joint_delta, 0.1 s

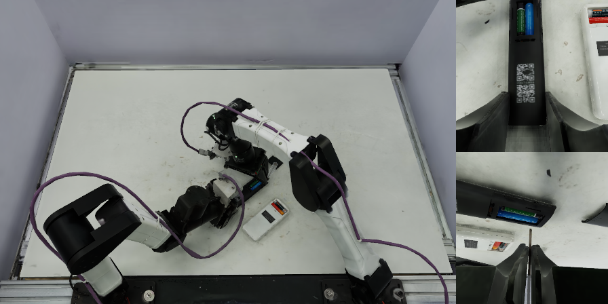R joints 42 139 121 -87 7 -19, 302 -73 47, -10 -25 -96, 89 -46 3, 2. L joints -51 95 22 47 1 0, 238 18 19, 56 -69 -45, -78 -63 -1, 40. Camera -153 26 947, 51 0 -86, -1 -100 0

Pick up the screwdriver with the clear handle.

R500481501530506496498 L498507491457496499480
